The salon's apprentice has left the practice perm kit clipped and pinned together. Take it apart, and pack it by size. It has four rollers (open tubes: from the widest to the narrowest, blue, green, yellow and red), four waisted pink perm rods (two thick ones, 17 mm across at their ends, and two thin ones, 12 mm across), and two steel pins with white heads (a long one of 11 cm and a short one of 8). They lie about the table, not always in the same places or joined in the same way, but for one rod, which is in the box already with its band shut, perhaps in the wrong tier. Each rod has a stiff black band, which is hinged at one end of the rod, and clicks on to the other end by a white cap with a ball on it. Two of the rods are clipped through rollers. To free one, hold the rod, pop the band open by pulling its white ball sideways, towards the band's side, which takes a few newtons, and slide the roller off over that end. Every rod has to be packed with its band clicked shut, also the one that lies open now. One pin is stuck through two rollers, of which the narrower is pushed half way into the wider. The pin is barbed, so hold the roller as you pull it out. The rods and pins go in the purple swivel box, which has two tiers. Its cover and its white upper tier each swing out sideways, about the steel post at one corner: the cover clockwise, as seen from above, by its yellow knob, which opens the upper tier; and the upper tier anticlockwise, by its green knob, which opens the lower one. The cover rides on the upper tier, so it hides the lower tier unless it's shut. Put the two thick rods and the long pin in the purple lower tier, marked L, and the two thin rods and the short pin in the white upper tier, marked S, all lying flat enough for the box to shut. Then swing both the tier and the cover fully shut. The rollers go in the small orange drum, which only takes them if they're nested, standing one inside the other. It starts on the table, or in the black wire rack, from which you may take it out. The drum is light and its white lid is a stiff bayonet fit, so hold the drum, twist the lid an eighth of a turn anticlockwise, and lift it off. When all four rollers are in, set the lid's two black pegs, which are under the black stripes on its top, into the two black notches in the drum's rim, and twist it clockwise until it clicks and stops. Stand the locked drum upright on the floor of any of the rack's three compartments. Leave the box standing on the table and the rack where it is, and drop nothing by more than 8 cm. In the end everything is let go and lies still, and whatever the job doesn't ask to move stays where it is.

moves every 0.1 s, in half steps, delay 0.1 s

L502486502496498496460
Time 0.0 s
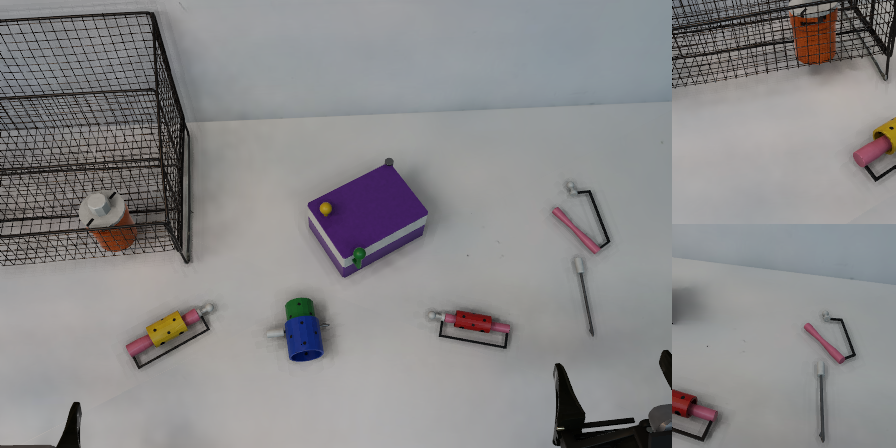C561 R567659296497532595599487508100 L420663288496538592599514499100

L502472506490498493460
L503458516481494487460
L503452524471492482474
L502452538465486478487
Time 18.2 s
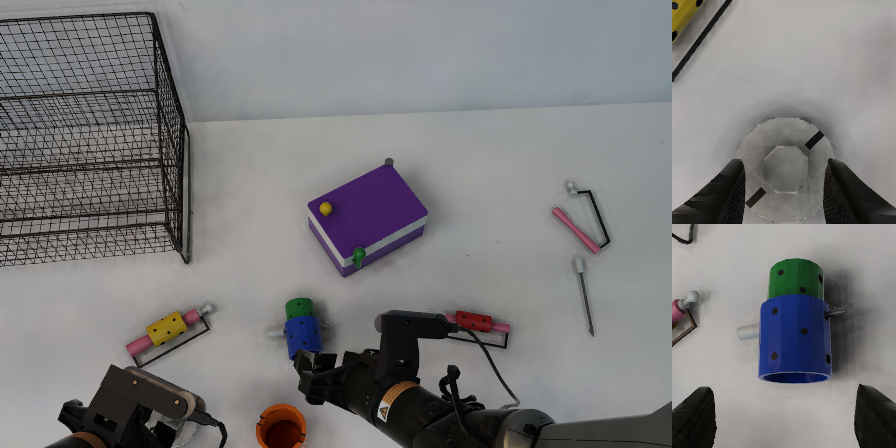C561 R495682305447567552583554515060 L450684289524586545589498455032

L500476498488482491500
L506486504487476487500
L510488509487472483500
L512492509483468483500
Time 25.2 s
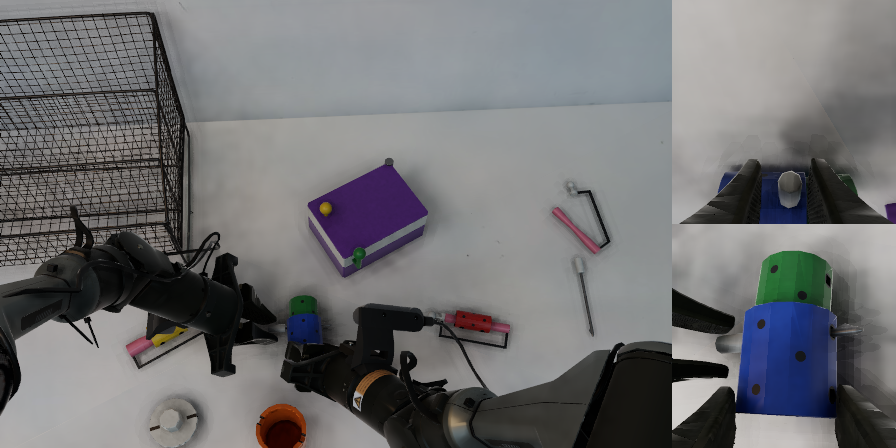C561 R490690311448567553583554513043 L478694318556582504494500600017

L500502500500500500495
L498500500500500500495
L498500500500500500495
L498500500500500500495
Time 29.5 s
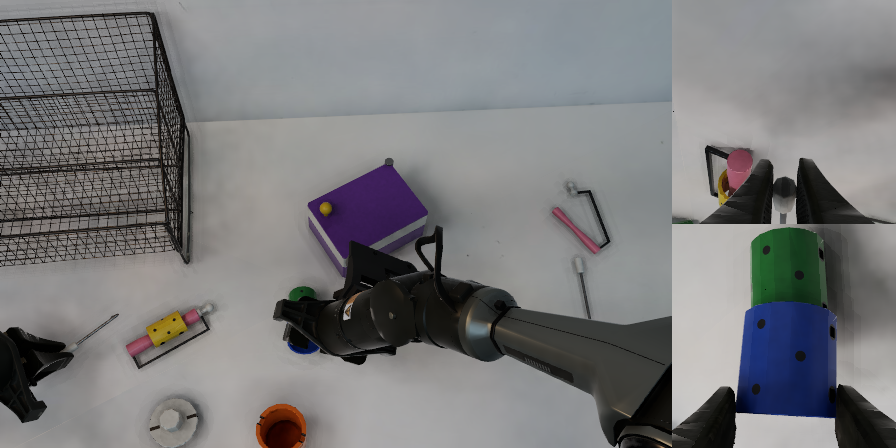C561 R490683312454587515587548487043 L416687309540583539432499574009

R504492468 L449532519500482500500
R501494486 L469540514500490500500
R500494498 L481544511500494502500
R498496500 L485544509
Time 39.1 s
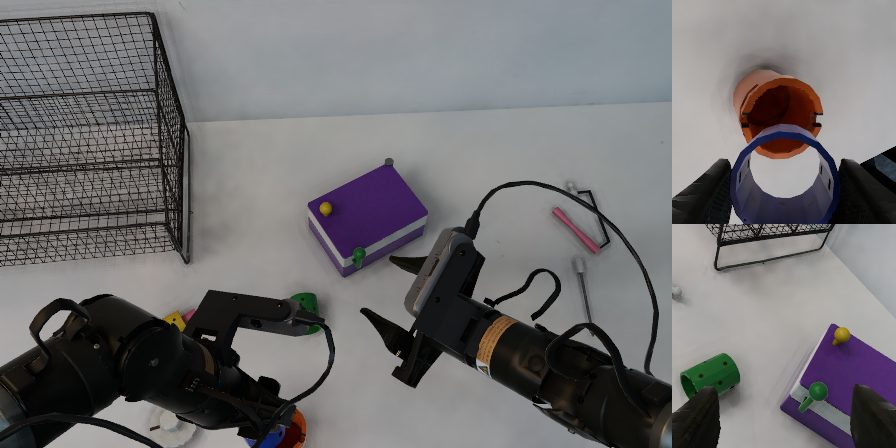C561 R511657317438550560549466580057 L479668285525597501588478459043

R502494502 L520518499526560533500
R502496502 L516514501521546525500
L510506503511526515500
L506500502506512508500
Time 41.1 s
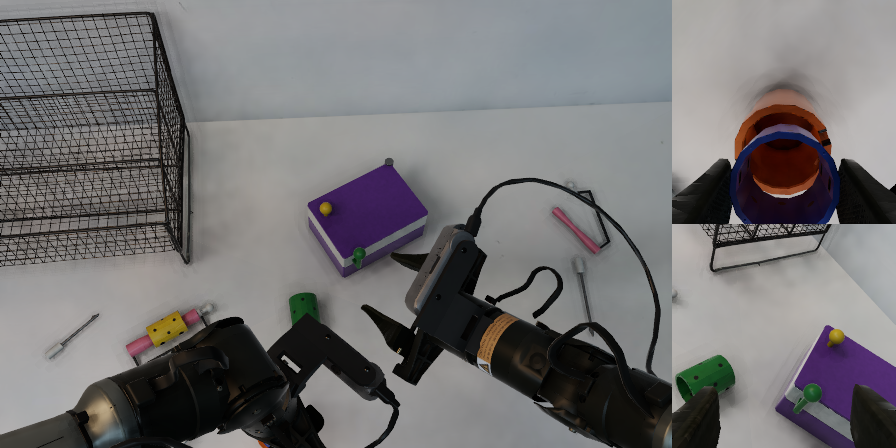C561 R511656317438550561550465579057 L484673286508599508573500432043

L504514506
L504514506
L506516508
L502516506504502494500
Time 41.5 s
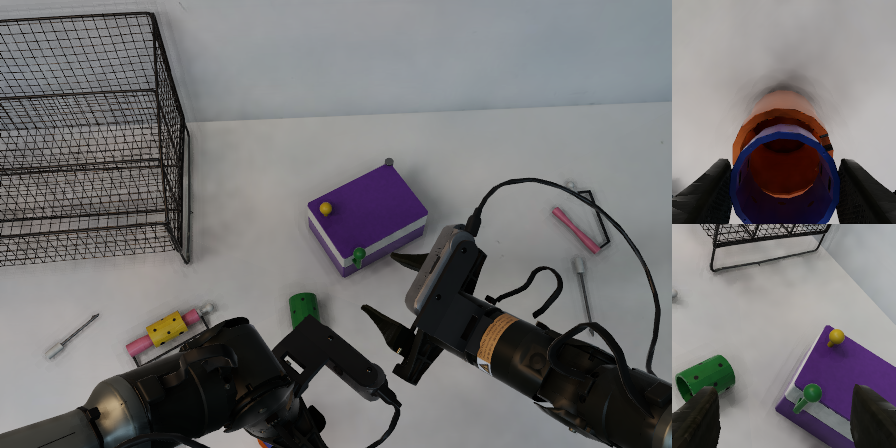C561 R511656317438550561550465579057 L484674287507599507573500432043

L500518504504502494500
L498518502509500490500
L498514502515500489500
L498514500519500483500
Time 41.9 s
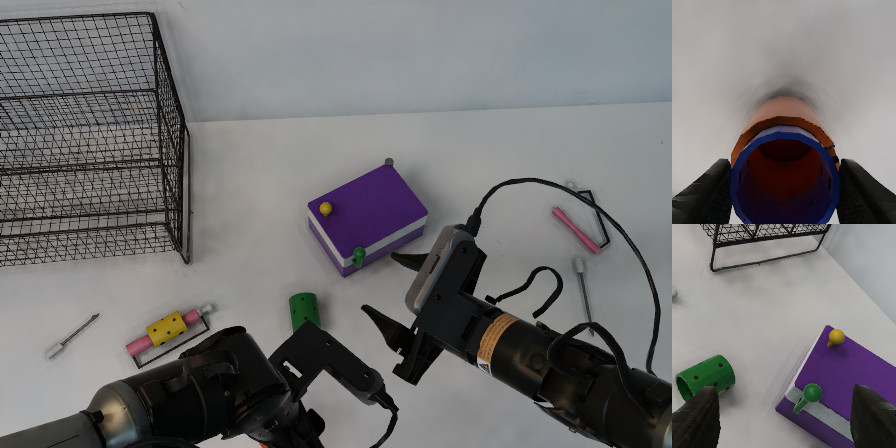C561 R511656317438550561550465579057 L484678287510599510573500432043

L498514500521500479500
L498516498519500479500
L498514498519500479500
L502506500513500485500
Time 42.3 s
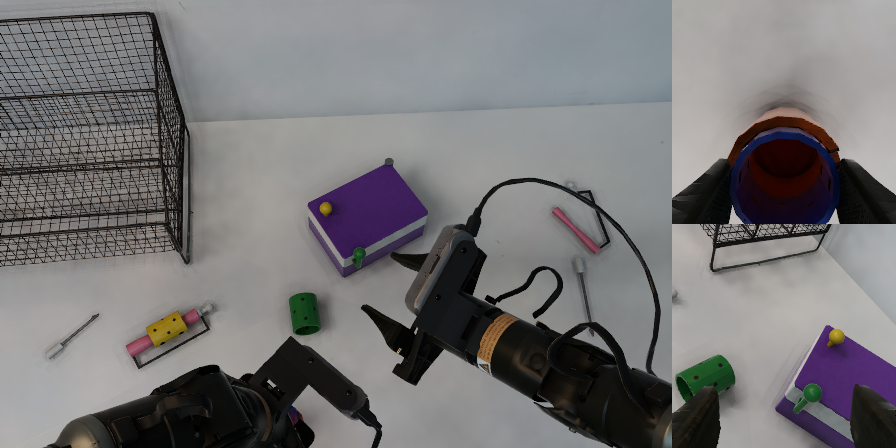C561 R511656317438550561550465579057 L483681286519596520573500432043

L504500502509500488500
L506496502504500492500
L504494502502500494500
L504494502
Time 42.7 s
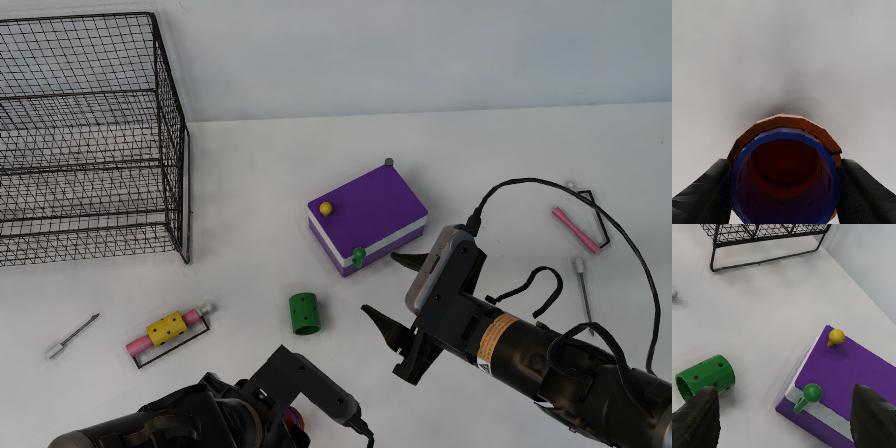C561 R511656317438550561550465579057 L483681286521595523573500432043

L504496502
L502496502
hold
hold
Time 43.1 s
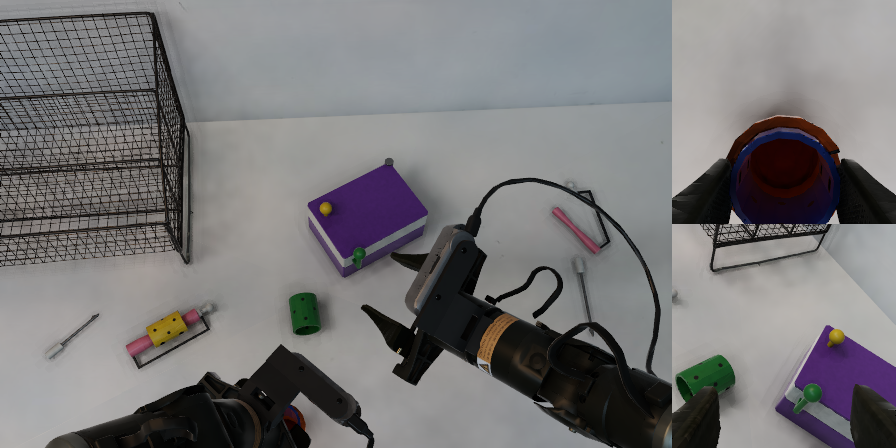C561 R511656317438550561550465579057 L483681286523595523573499432043

hold
hold
R520500507496510498500 L500500500500500500514
R539498514494518496500 L500500500500500500511
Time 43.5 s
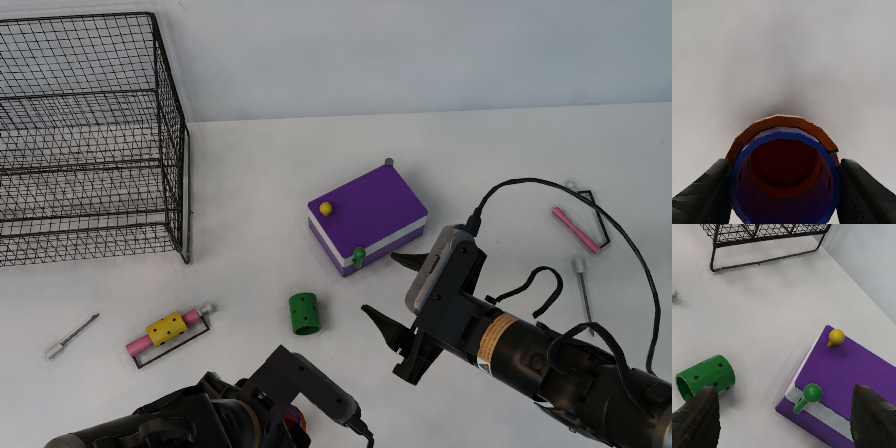C561 R511656317438550561550465579057 L484681286523594524573499431047

R567500522486532493500 L500476500500500500506
R585502523480542495500 L500452500
R577504516480538497500 L500446506500494502500
R564506509482532499500 L499454512500488504500
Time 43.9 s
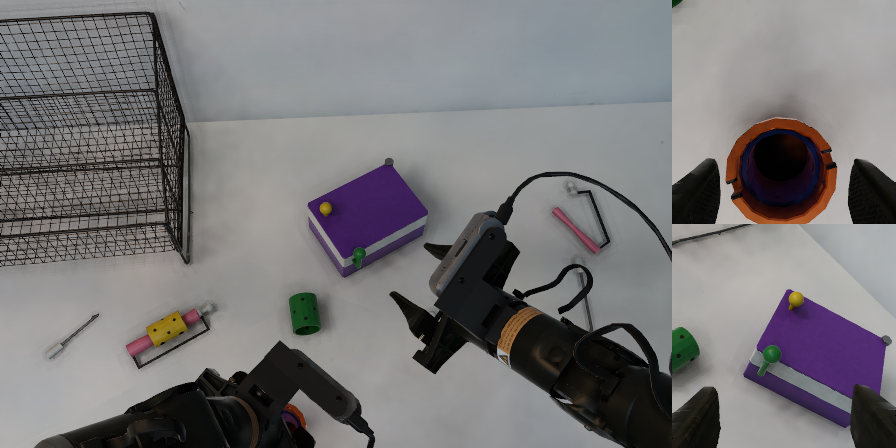C561 R522655320452556567562468571057 L484675287525594524573499431054

R538506504488520501500 L501482526498472506500
R520504501494510502500 L502504540500458508500
R508502500498506502500 L507524564502440508500
R504502500 L510538581505426510500
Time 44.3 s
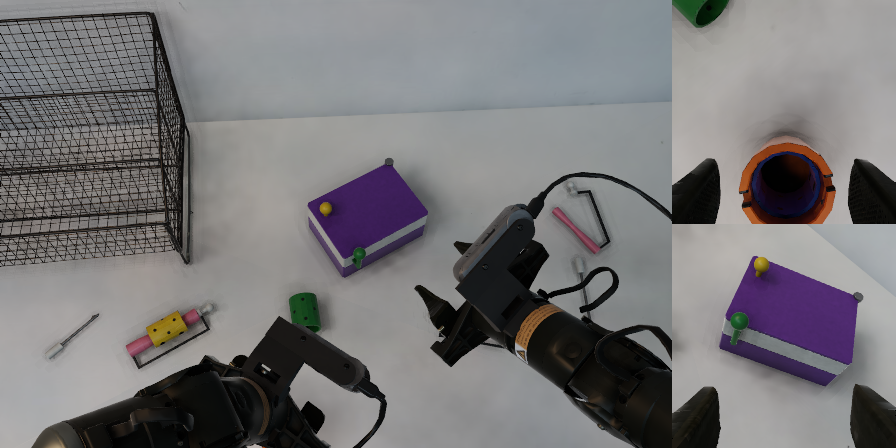C561 R526655321457559569568471567057 L486674293518594529585500448054

R504504500 L513544593512418505500
R504504500 L517548599518414501500
R504504500 L517544591522422497500
R502504498 L518540581522430495500
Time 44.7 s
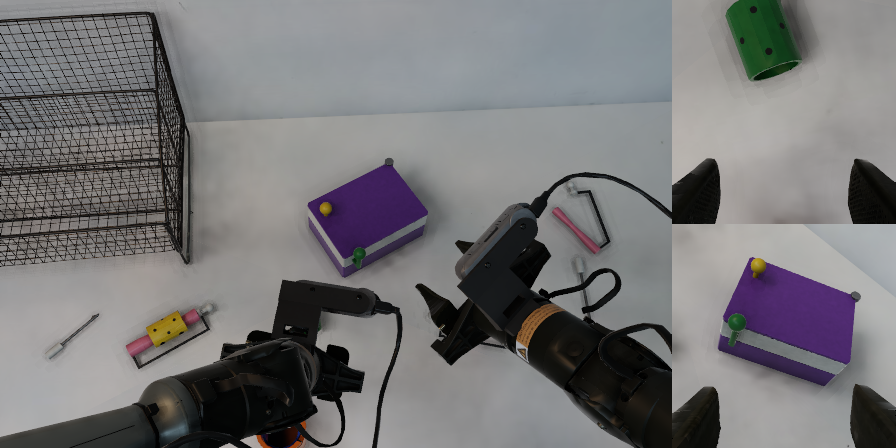C561 R527655321457559569569471567057 L489680306504592539599502485054

R502504498 L511530561520448495500
R500504498 L508522544516462497500
R500504498 L503512526510478499500
R500504498 L499506514506488502500
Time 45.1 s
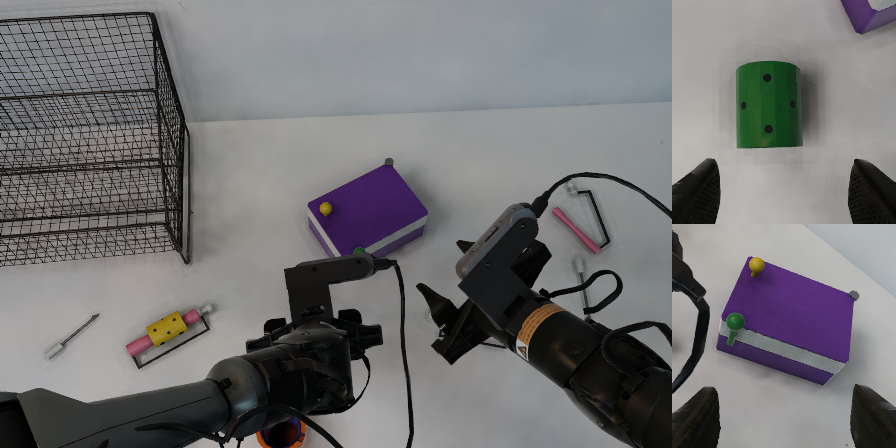C561 R527655321458559569569471567057 L492685316496588548599498513054

L496502506504494504500
L494502504502496506500
L494502502502498506500
L494502502502498506500
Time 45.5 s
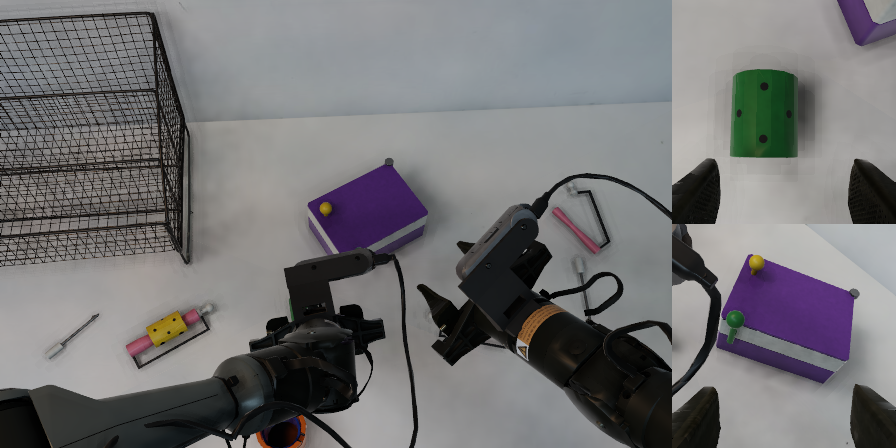C561 R527655321458559569569471567057 L492686317495587549599497516054

L496502502
hold
hold
hold
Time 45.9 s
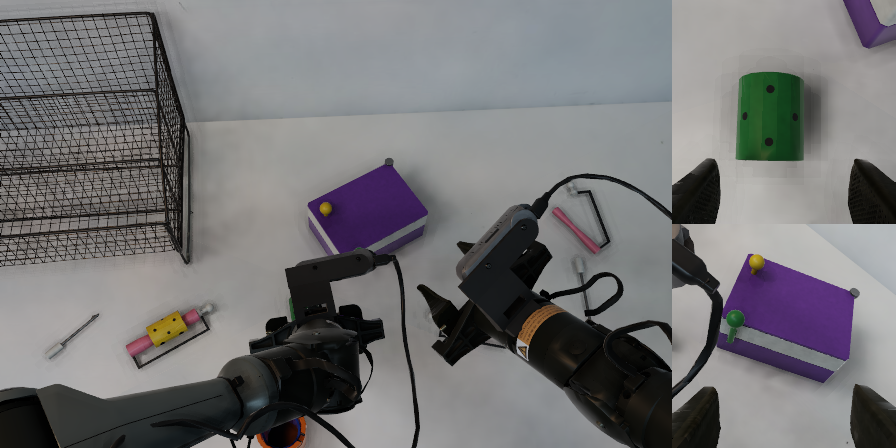C561 R527655321458559569569471567057 L491686317493587550599499516054

hold
L496512506
L493526514
L491538522
L489546523
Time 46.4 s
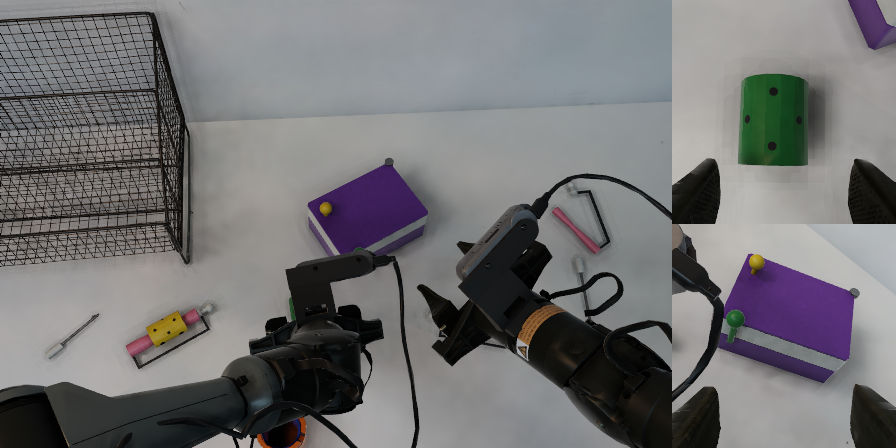C561 R527655321458559569569471567057 L491689318491586550599500517054

L487548523
L487546521
L491532514
L496518506
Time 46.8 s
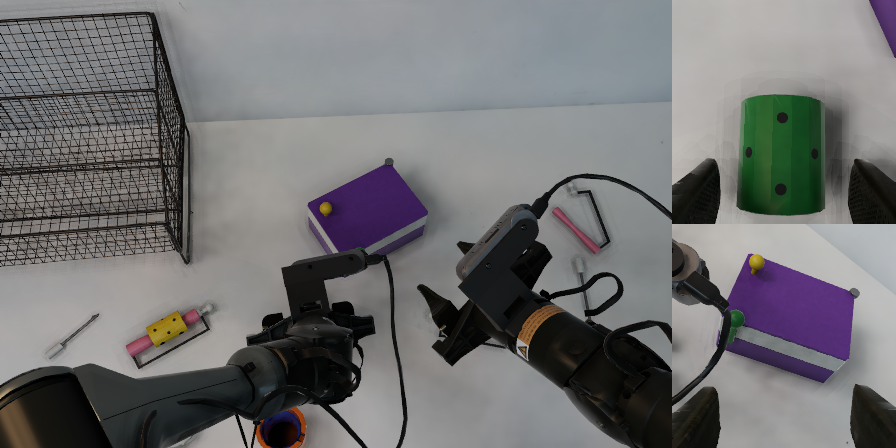C561 R527655321458559569569471567057 L489695322492586550599500517054

L498508500500502498494
L498506500500502498494
L498506498498502498488
L498506498498502498488
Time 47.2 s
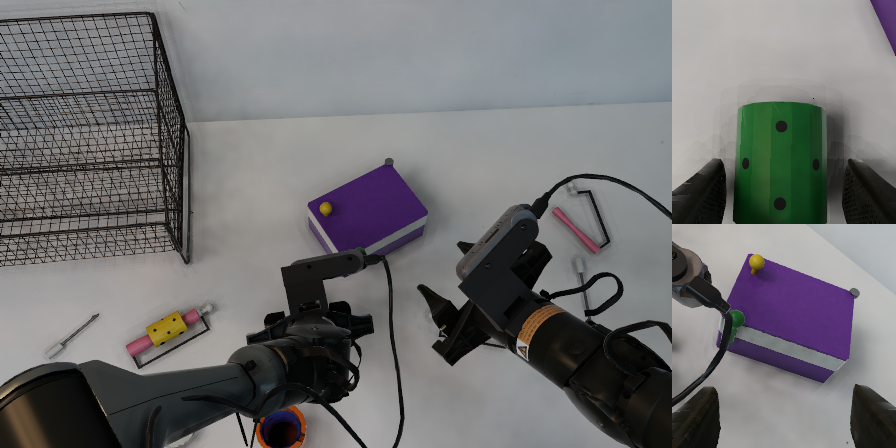C561 R527655321458559569569471567057 L489696322492586551599500516044

L498504498498500500488
L498502498498500500488
L500500500500500500488
L500500500500500500494
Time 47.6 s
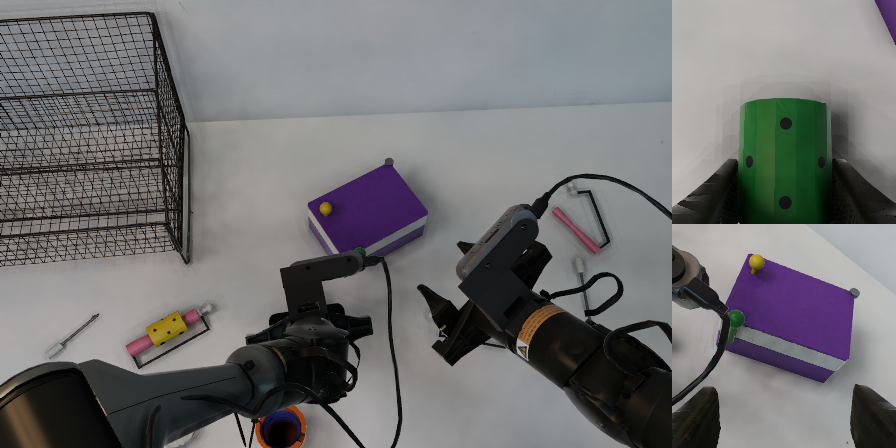C561 R527655321458559569569471567057 L489696322493586550599499516036

L498500500500500500494
L498500500500500500494
L500500500500500500504
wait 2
R506498506492510506496 L498478500
R511494513483520513500 L500454500
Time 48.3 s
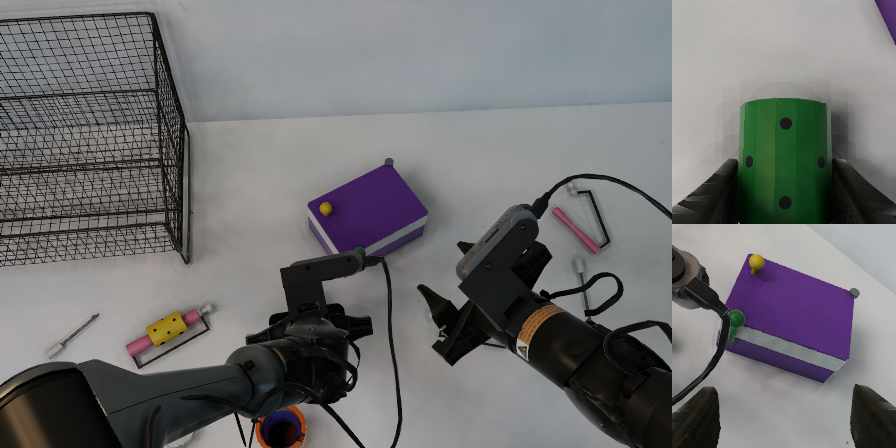C561 R527656321458559569569472566056 L489696322493586550599499515036

R515494521469538526500 L502442506502506498500
R517492527456550536500 L501438516504512496500
R509494523446556543500 L502444530508526496500
R501496514439558549500 L504450536512536495500
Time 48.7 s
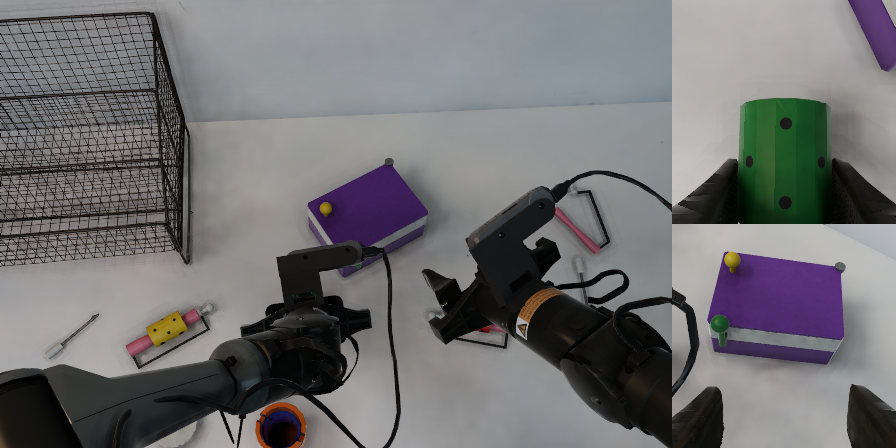C561 R529654324464567565586496551054 L488688324496586551599499510036

R486498503437554553500 L510446541518554493500
R474496495435550553500 L512438545524566493500
R459490488433546554500 L512422541534580494500
R447484485431542556500 L510412533542588496500
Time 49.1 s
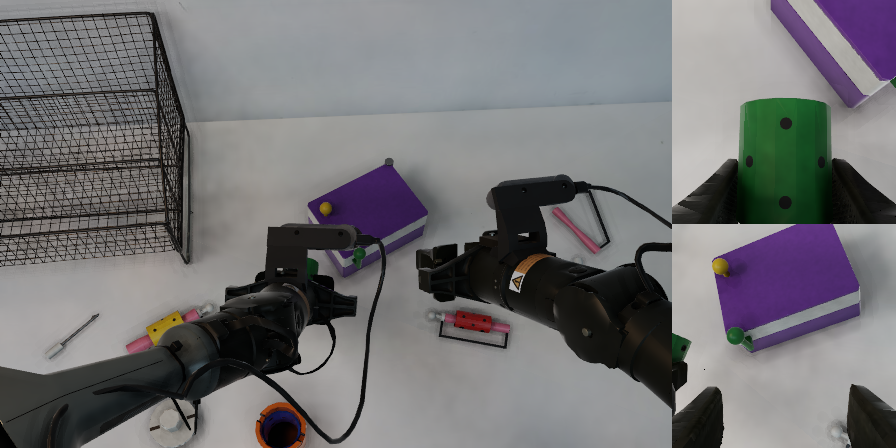C561 R526653325460577550592535519054 L488681330517581557597495478036

R435476482429536558500 L509406513550592499500
R425468480429530560500 L508402498554592501500
R419456480431524560500 L509404476558590503500
R415446479433520558500 L508406460560586503500
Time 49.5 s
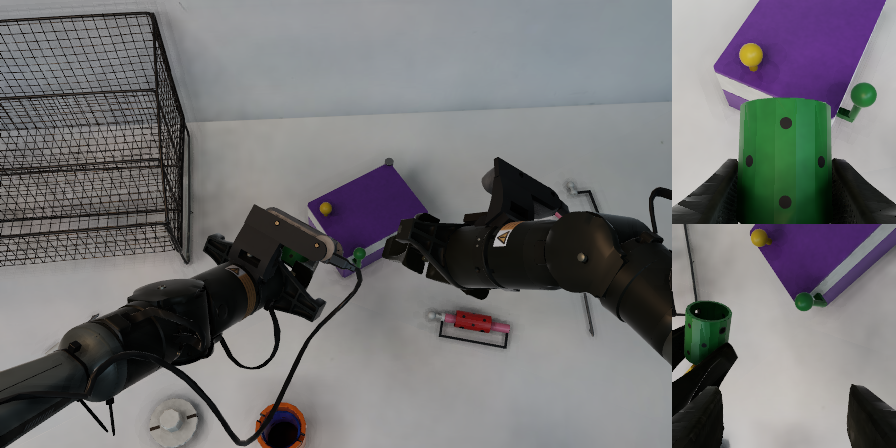C561 R515649322443577529576563483054 L488667332548565559574506433036

R425442484441514551500 L507418450556576503500
R437444487448510545500 L507428448552564501500
R454456490460504534500 L506446454540548500500
R464466492471502526500 L506456462532536500500
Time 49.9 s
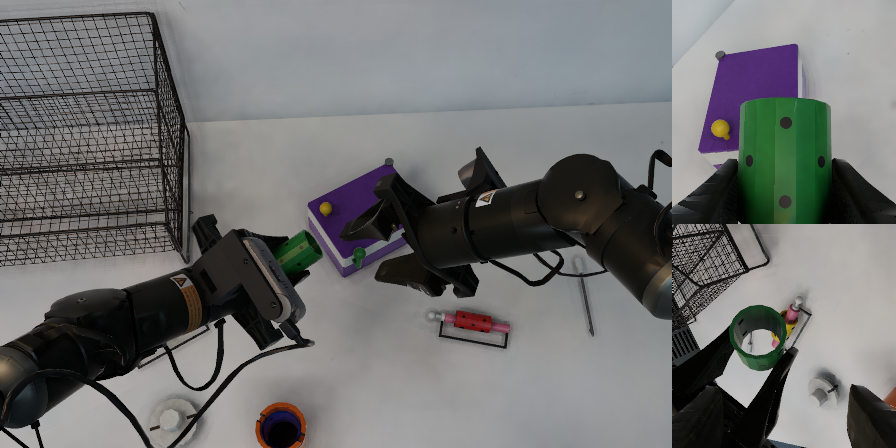C561 R504641321426566514556572458054 L488656324568550553545528415036

R480478495483500515500 L507470478518520499500
R490486497492500508500 L507480488510512499500
R496492500 L506486496504506498500
R498494500 L504488496
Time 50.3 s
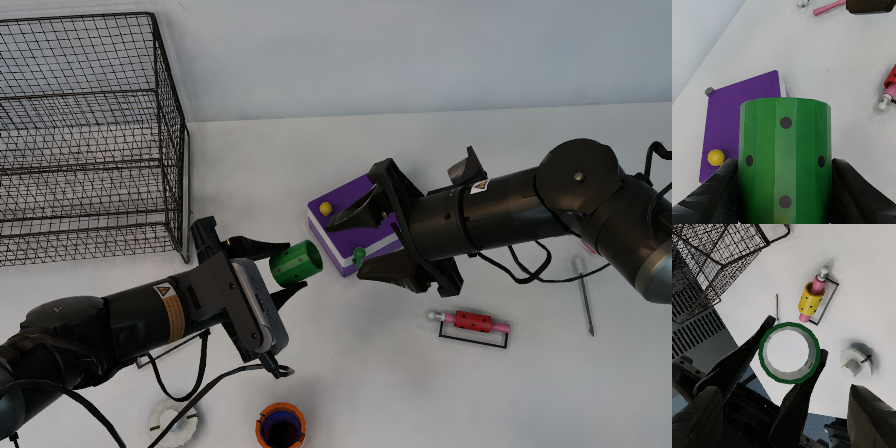C561 R502639321422562510551572453054 L488654322572547550538534414036

R498494500 L506488498
R498494500 L506486498
R500496500 L504488498
L504490500
